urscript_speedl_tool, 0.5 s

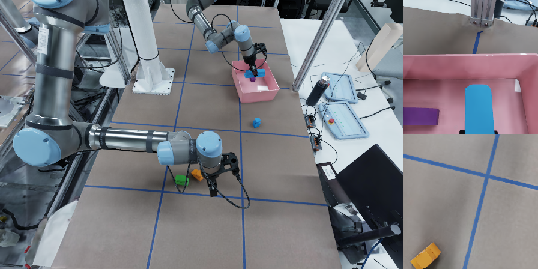R 35 828 324, 5 100 0, 15 -1 -99, 88. L 335 872 1068, 42 91 5, 12 0 -99, 31. Camera 1021, 0 83 56, 100 0 0

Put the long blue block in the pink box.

speedl(in_tool([0.000, 0.000, 0.000, 0.00, 0.00, 0.00]), a=5) # right
rq_move(0) # right
speedl(in_tool([-0.023, -0.001, 0.056, 0.00, 0.00, 0.00]), a=5) # left
rq_move(255) # left
